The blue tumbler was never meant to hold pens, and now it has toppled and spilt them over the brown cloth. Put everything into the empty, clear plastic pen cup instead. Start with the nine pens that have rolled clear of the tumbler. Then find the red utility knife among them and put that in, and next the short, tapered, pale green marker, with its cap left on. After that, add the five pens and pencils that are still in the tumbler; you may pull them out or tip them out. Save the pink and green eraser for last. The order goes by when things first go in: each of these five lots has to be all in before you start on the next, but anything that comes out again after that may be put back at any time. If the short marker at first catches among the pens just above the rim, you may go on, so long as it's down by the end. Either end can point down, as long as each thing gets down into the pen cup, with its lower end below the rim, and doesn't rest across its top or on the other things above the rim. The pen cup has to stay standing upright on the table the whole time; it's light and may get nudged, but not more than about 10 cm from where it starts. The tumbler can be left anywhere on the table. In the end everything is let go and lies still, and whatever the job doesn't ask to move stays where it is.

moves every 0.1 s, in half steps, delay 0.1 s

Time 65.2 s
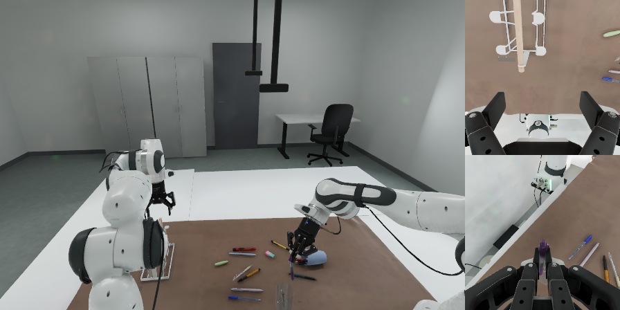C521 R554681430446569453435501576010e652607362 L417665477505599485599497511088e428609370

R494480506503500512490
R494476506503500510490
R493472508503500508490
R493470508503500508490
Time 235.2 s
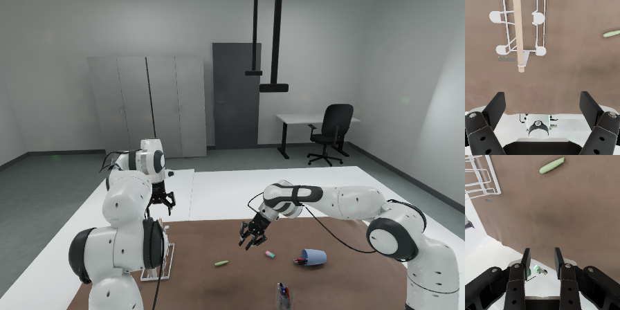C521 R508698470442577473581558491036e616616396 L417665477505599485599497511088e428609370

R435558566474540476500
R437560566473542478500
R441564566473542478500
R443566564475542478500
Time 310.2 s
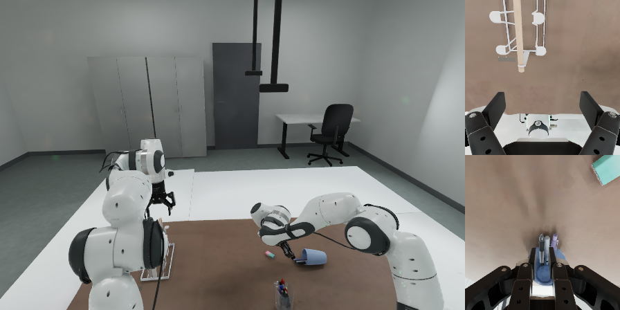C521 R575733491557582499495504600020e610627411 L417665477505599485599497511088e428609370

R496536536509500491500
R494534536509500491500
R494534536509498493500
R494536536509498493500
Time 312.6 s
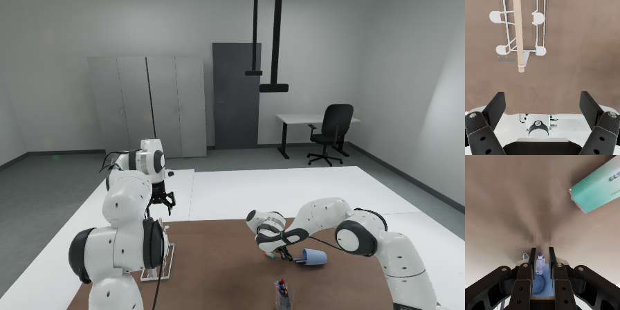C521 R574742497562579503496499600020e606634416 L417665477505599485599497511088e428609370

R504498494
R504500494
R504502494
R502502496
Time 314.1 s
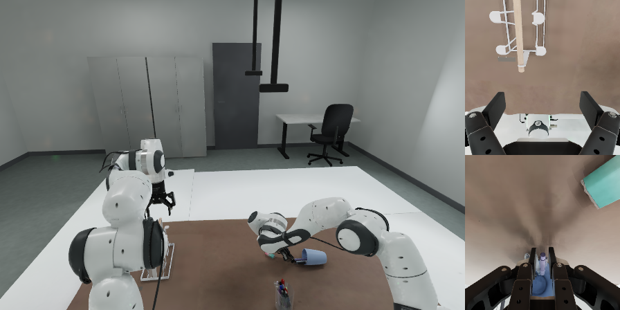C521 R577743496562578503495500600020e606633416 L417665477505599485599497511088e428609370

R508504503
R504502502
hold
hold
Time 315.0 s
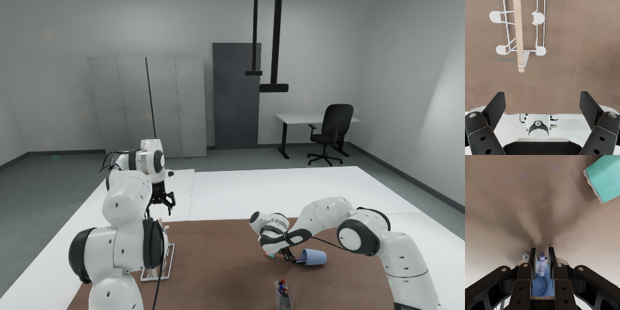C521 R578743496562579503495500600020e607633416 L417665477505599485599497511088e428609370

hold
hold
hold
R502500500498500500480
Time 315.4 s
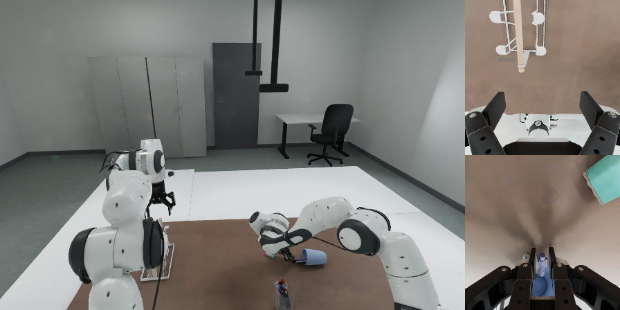C521 R578743496561579503495500600020e607633416 L417665477505599485599497511088e428609370

R502500500498500500480
R500500500498500500480
R500500500498500500491
R500500500498500500491
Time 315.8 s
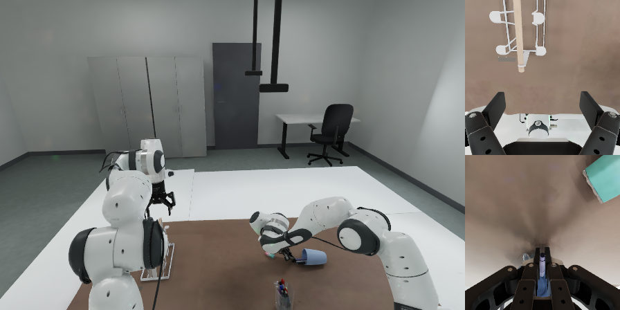C521 R578743496561579503495500600009e608633416 L417665477505599485599497511088e428609370

R500500500498500500491
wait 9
R496502500
R496502500
R496502500
hold
hold
hold
hold
hold
hold
hold
hold
R492494499
R486486499
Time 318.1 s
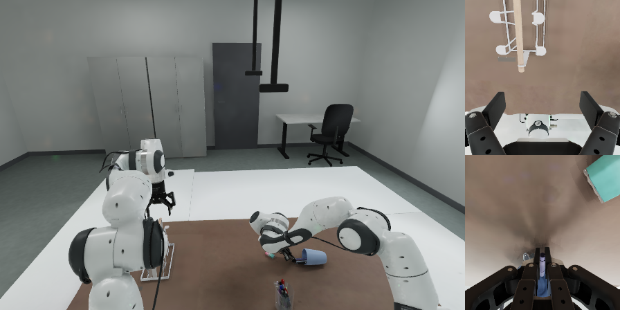C521 R578743496561579503495500600009e607633416 L417665477505599485599497511088e428609370

R464484500
R444486498
R422490497
R406496498
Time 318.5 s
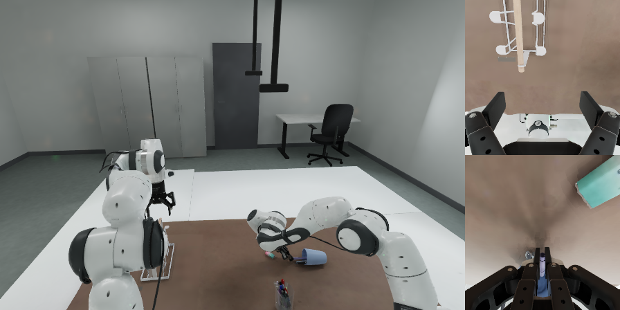C521 R574741495561579502496501600009e606634416 L417665477505599485599497511088e428609370

R398498499
R422500503
R418480502
R412458502
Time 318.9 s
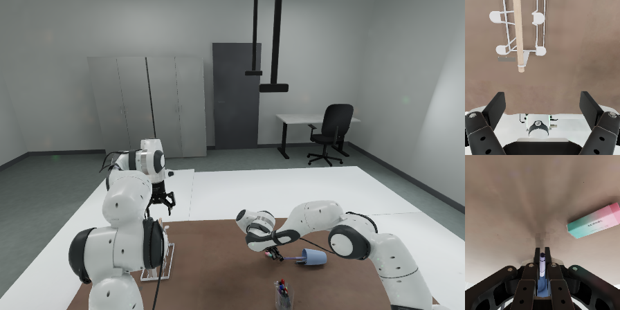C521 R561740494561579502494502600009e600640417 L417665477505599485599497511088e428609370

R422418497495500512491
R437390490488494523491
R461374481482490535491
R486364475477488541491
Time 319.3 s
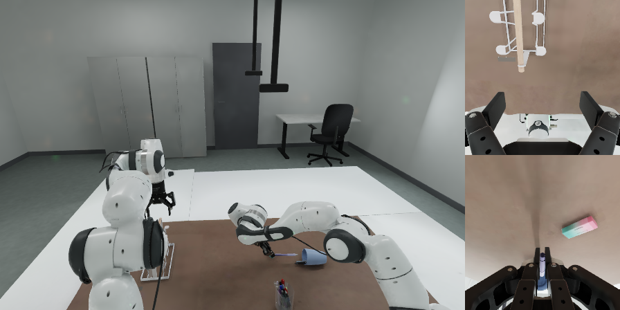C521 R549730493556583499493506600009e597642417 L417665477505599485599497511088e428609370

R505356462477486543491
R514354449477484543491
R521360431479482543491
R526366418481482541491
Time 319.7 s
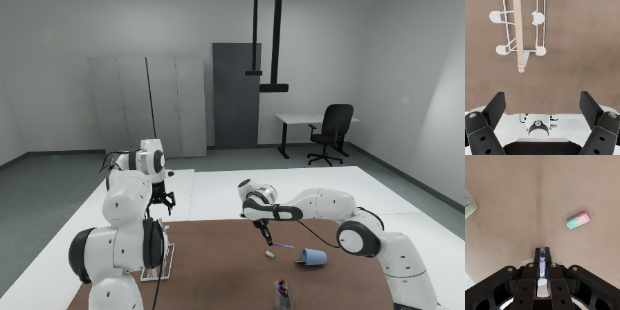C521 R545710489535593490484517597009e605632413 L417665477505599485599497511088e428609370

R529374406483482541491
R531382400485482541491
R533392394487482541491
R536404392489484543491
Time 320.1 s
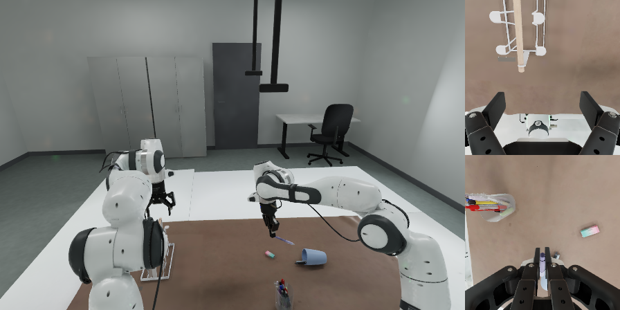C521 R545688477514597479469524592009e616620403 L417665477505599485599497511088e428609370

R538418388491486543491
R538430386491486543491
R540448390493488542491
R539464396495490540491
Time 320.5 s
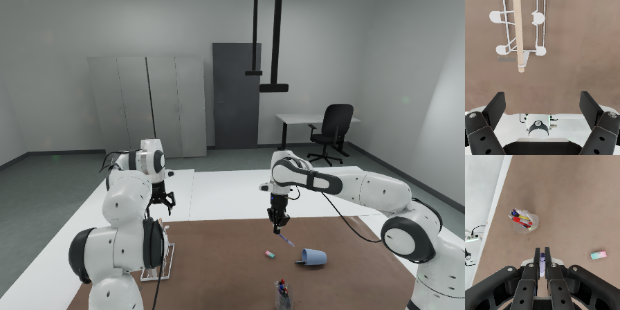C521 R546672462492595470454523586009e624611388 L417665477505599485599497511088e428609370

R538482420498496530491
R535494422498498532491
R532500420498496536491
R530506438500500528491
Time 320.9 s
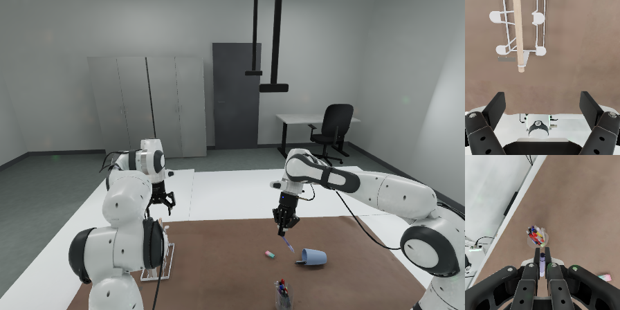C521 R547666449476590463443518580009e629607375 L417665477505599485599497511088e428609370

R532514440500500530491
R528518440500500532491
R526520448500500530491
R527528454500502530491
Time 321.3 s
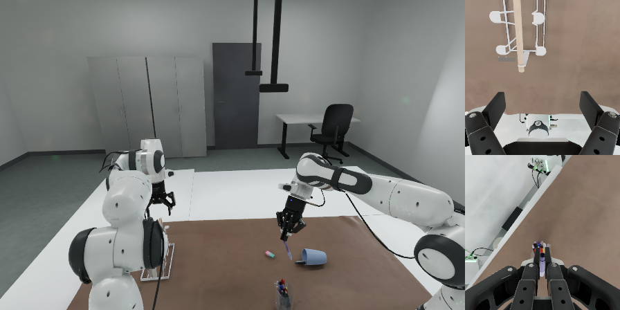C521 R547664440463583458437510577009e632606365 L417665477505599485599497511088e428609370

R525530460500502528491
R523532461500504526491
R520532467500504522491
R518532473503506516491
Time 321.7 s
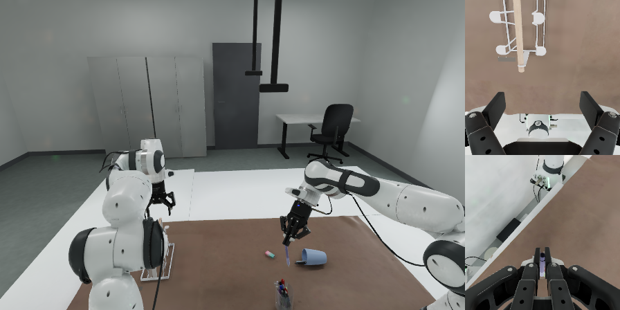C521 R548666436453575455433502574009e634606360 L417665477505599485599497511088e428609370

R518532477503506512491
R517532481503508510491
R517532481501508510491
R517532483501508510491
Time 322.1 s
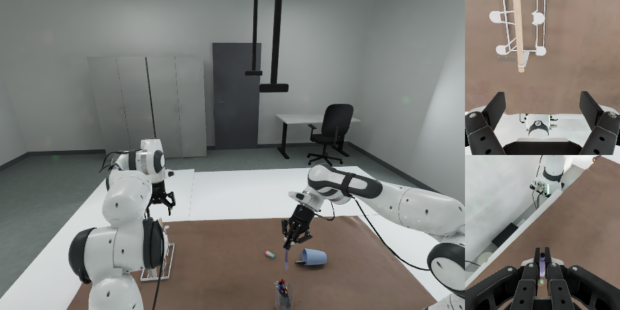C521 R548669434448572454432498573009e635606358 L417665477505599485599497511088e428609370

R517526485502508506491
R517522487504508502491
R517516489504508500491
R515514489504508500491
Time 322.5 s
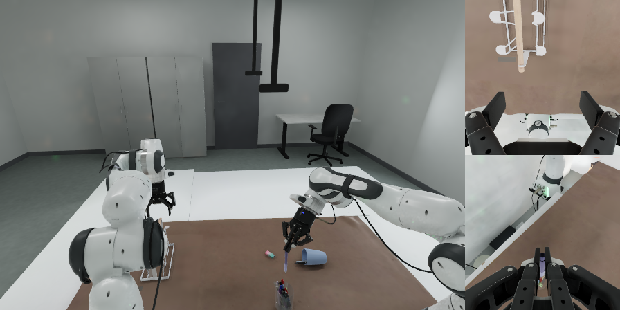C521 R549670433446569453431496573009e635606357 L417665477505599485599497511088e428609370

R517514489504510500491
R517514491502510500491
R517514489502508498491
R513512487
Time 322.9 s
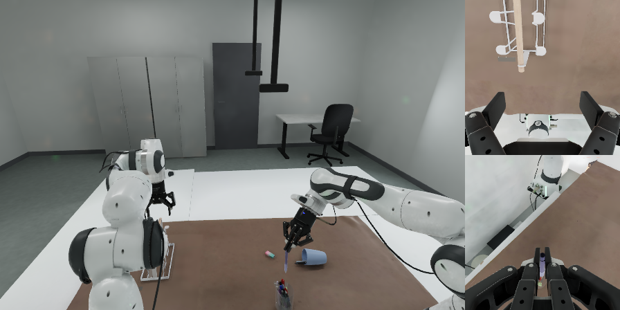C521 R549671433444570455433494574009e636606356 L417665477505599485599497511088e428609370

R507510490
R502508494
R498504500
R498502504
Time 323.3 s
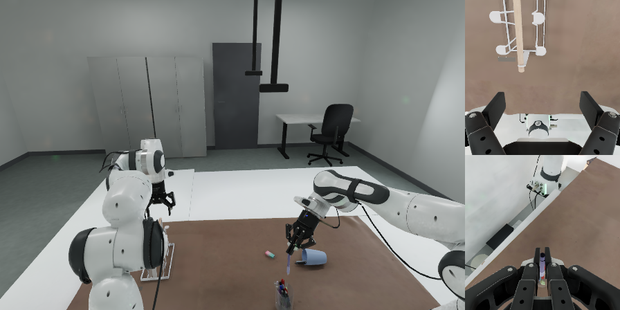C521 R551672431444571457434494575009e637606352 L417665477505599485599497511088e428609370

R496500504
R496498504
R496498504
R496498504
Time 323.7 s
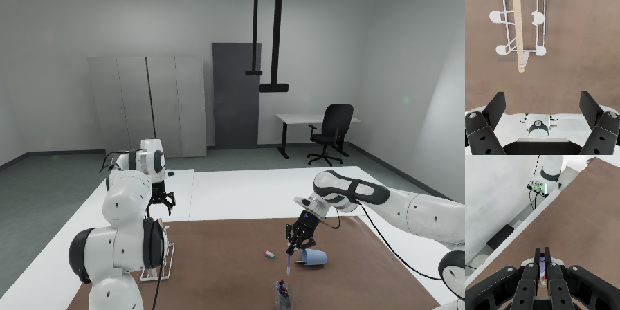C521 R551672431444571457434494575009e637606352 L417665477505599485599497511088e428609370

R496498504
R496498504
R496498504
R496498506
R498498506
R498500504
hold
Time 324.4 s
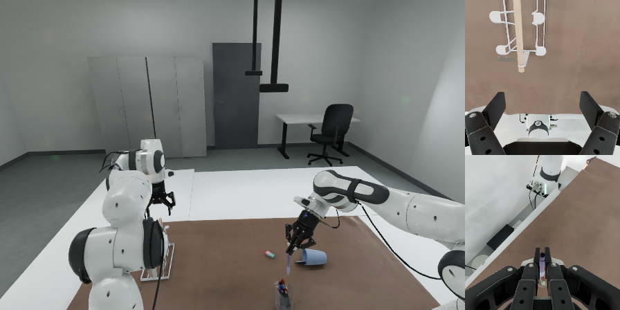C521 R551672432444571457435494575009e637606353 L417665477505599485599497511088e428609370

hold
hold
hold
hold
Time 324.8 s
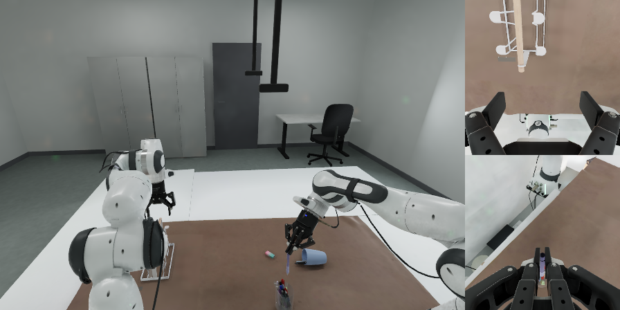C521 R550672432444570456434495575009e637606354 L417665477505599485599497511088e428609370

hold
R513514489
R523530480
R523560480
R523586482
R519582487
R515590491506500502491
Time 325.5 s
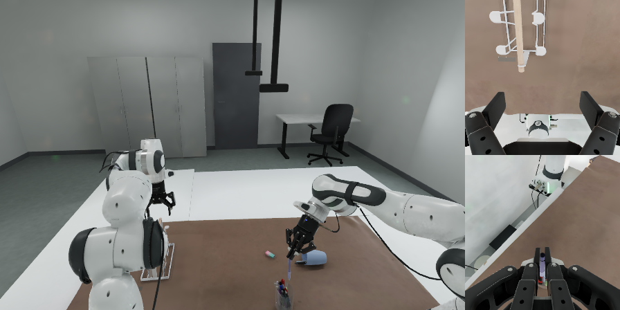C521 R552678430445570455434497575009e637606354 L417665477505599485599497511088e428609370

R511592493506500502491
R508582495506500504491
R506580494
R506570494
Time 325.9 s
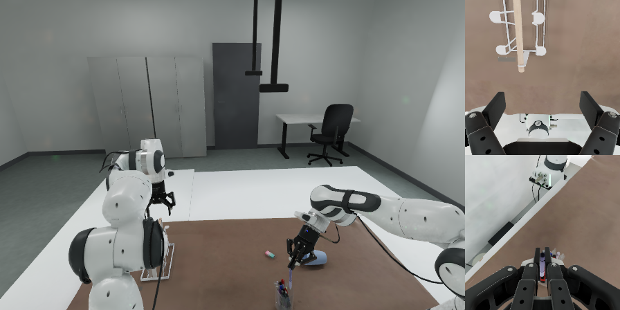C521 R553690429445570455434497575009e637606355 L417665477505599485599497511088e428609370

R506564494
R506556494
R506548494
R506538496
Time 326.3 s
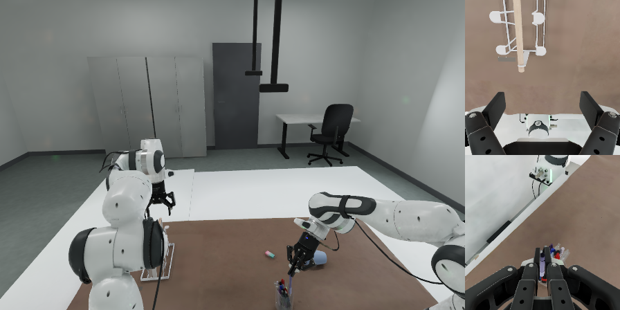C521 R554697429445570455434496575009e636606357 L417665477505599485599497511088e428609370

R504534496
R504532496
R504532496
R504534496
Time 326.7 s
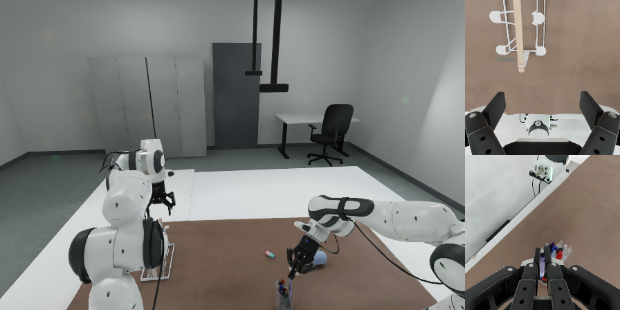C521 R554701429445570455434496575009e636606358 L417665477505599485599497511088e428609370

R504534496
R502530496
R502524496504498502514
R502518498504498502512
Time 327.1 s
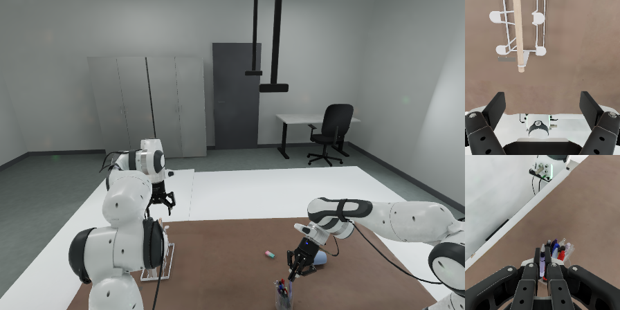C521 R554703429445570455434496575009e636606359 L417665477505599485599497511088e428609370

R502516498504500502512
R504514498506500502505
R504512498
R504512498
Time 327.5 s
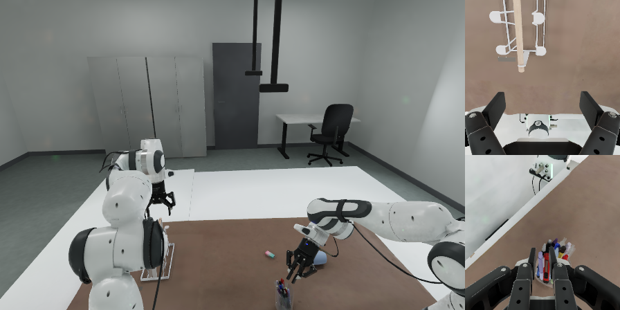C521 R554704429445570455434496575021e635606359 L417665477505599485599497511088e428609370

R504508496
R502502496
hold
R502496498
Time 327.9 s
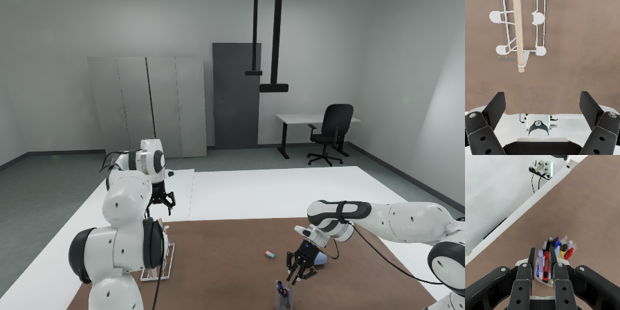C521 R555706429444570456434494575021e635606359 L417665477505599485599497511088e428609370

R502496498
R502496498
R502496498
R502496498
R502496498
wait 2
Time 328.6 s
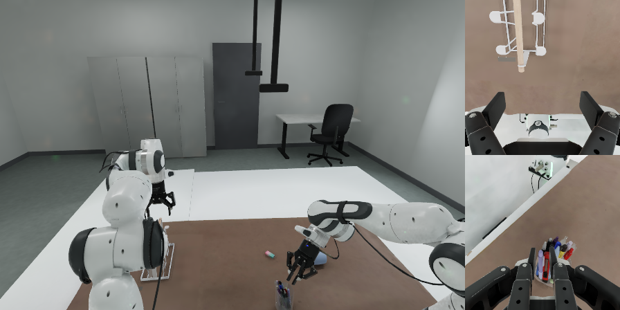C521 R555705428444571457434494575021e636606358 L417665477505599485599497511088e428609370

hold
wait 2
R508480507
R515458513
R522442524499504486500
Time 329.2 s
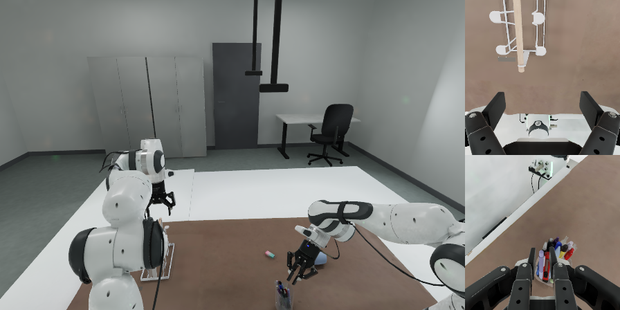C521 R555705428444571457434493575021e636606357 L417665477505599485599497511088e428609370

R530432532500508470500
R535442545503510454500
R536456553506510446500
R534478562506512444500
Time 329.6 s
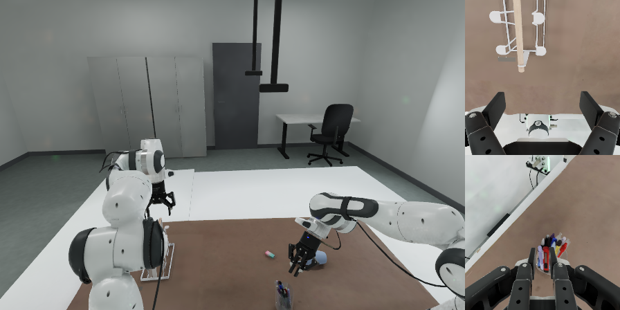C521 R557697432450577460438500578021e636606354 L417665477505599485599497511088e428609370

R533492570506512444500
R532508582506514444500
R532520594506514444500
R527532608506516444500
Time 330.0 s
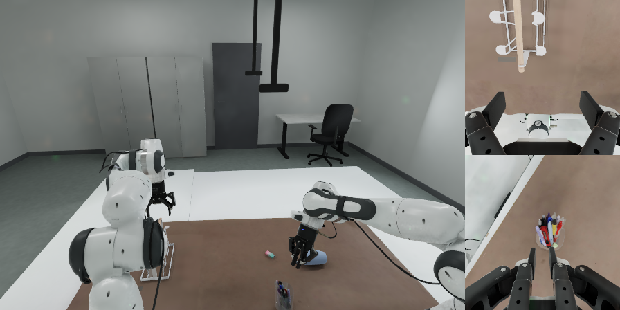C521 R562695439469590469445510583021e634606355 L417665477505599485599497511088e428609370

R524542618508516446500
R520550622510516449500
R518554622509516453500
R513544601507512462500
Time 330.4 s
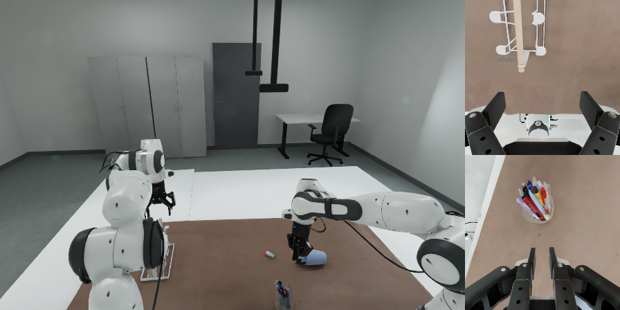C521 R566700450491597476457518588021e631606365 L417665477505599485599497511088e428609370

R513546599508512464500
R517550601511514463500
R514544593510512467500
R511552595512512467500
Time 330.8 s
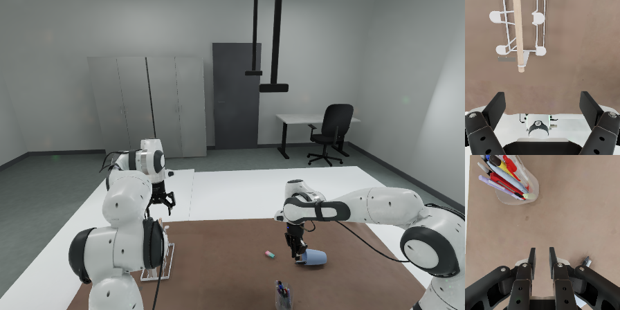C521 R568706461507598481466520592021e628607377 L417665477505599485599497511088e428609370

R513560599514514465500
R510556591512512469500
R508564591514512467500
R508570593516512465500
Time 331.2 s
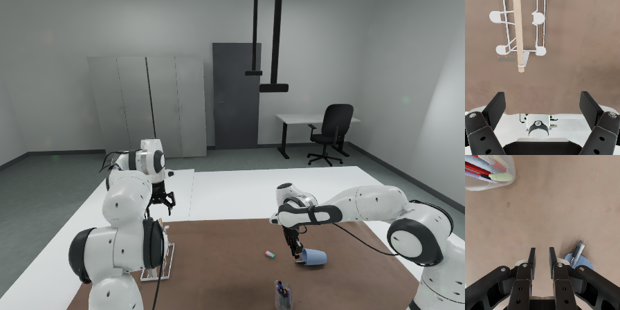C521 R571713470521597487476518595021e626610387 L417665477505599485599497511088e428609370

R504560580514510469500
R506568581516512467500
R512572583519514461500
R511560571516512467500
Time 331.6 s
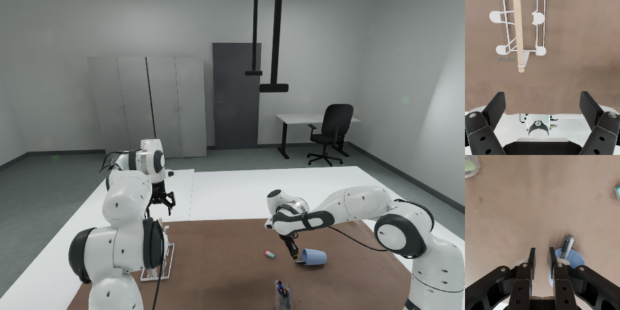C521 R573721478534594494484513598021e622615397 L417665477505599485599497511088e428609370

R507564567516512467500
R508564563518512467500
R510558559518510467500
R507556551514508473500
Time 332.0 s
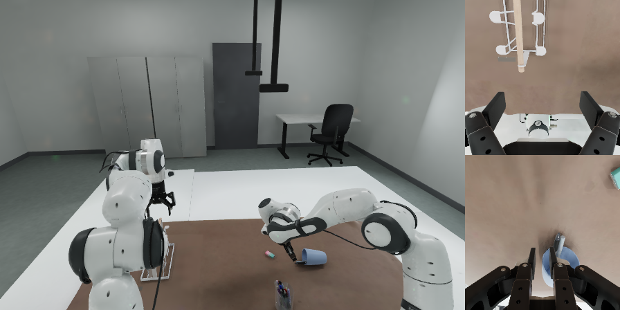C521 R574729484547588498491506599021e618620405 L417665477505599485599497511088e428609370

R505552544511506481500
R505544540509504485500
R507538539507502486500
R506534536507500488500
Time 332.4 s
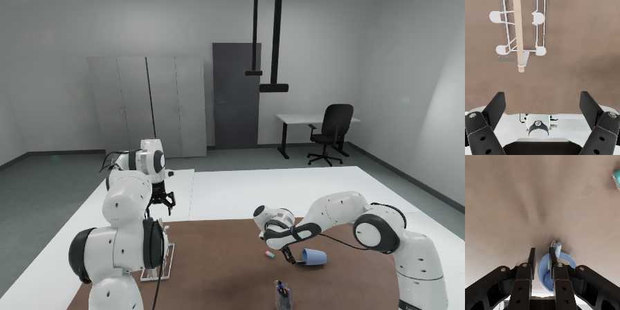C521 R574735485553585500495503600021e615624409 L417665477505599485599497511088e428609370

R504532536507500490500
R504532534507500490500
R502534536507500490500
R502532536507500490500
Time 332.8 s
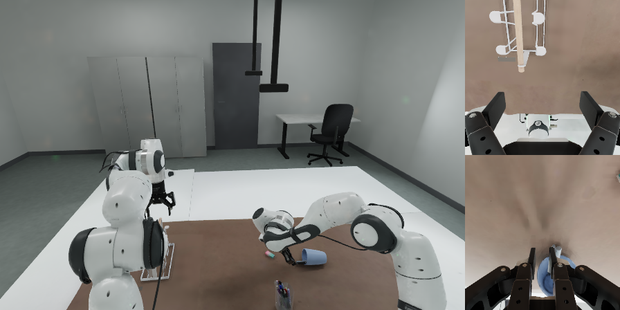C521 R575738486554584500495503600021e614625410 L417665477505599485599497511088e428609370

R500528536507500492500
R500524536505498492500
R500520536505498492500
R500518534505498492500
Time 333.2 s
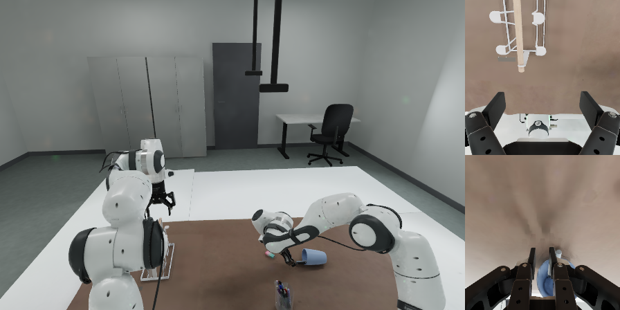C521 R575739486555584500496502600021e613626412 L417665477505599485599497511088e428609370

R502518534505498492500
R500518526504500494500
R501514518
R499506508
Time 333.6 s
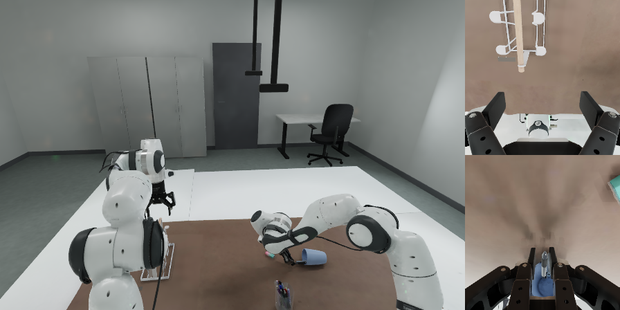C521 R575741489556582503495500600021e612628413 L417665477505599485599497511088e428609370

hold
R500492498
R502492496
R502494496
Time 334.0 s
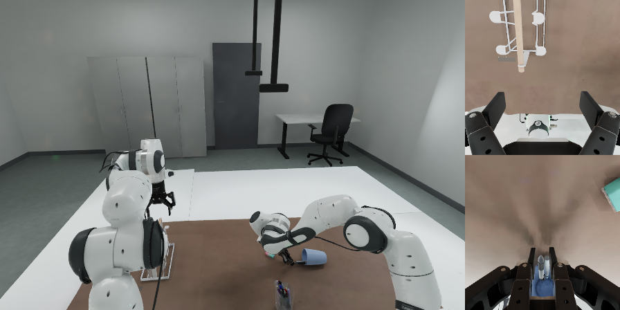C521 R575742491557582503495500600021e611630415 L417665477505599485599497511088e428609370

R504496496
R504496496
R504496496
R504496496
R504496496
R504496496
R504496494
R504498494
R504500494
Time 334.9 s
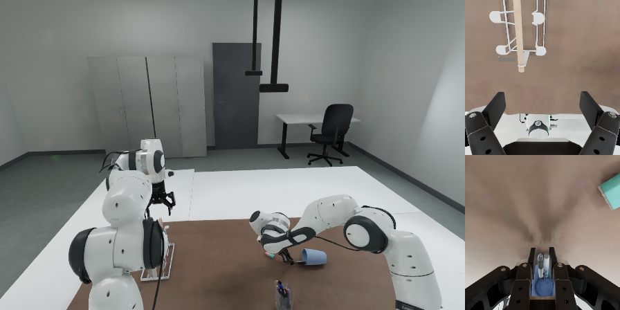C521 R574742491557582503495500600021e611630414 L417665477505599485599497511088e428609370

R504502494
R502502496
hold
hold
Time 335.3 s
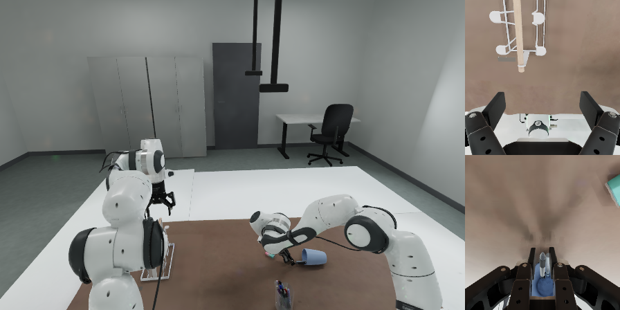C521 R575741490558582503495500600021e611629414 L417665477505599485599497511088e428609370

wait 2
R504506502
R508510505
R512514503
R510512503
R510510503
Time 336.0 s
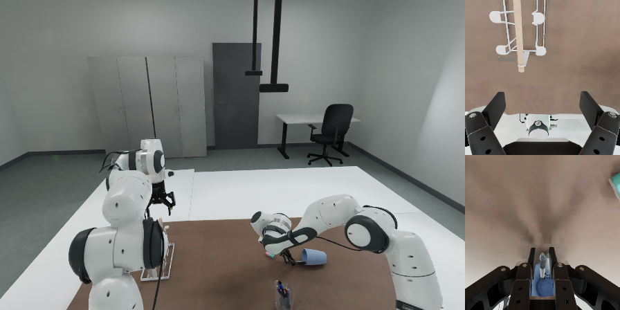C521 R576742490557582502496500600021e612629414 L417665477505599485599497511088e428609370

R512510503
R510506503
R506504502
R504502504
